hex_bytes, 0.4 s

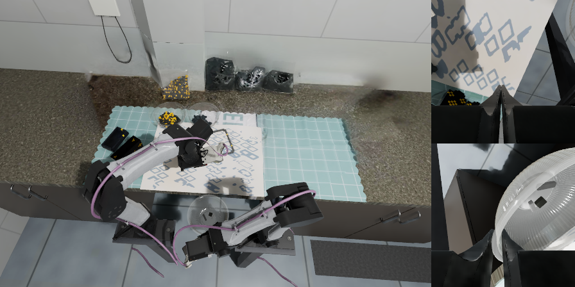R 27 938 206, -16 94 31, -50 -35 80, 9. L -96 802 418, 12 98 17, 17 15 -97, 0. Camera 952, 2 84 55, 100 -2 0

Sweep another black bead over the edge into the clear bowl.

7988F05E57F87E8843FFF6E173271A801873623FFF
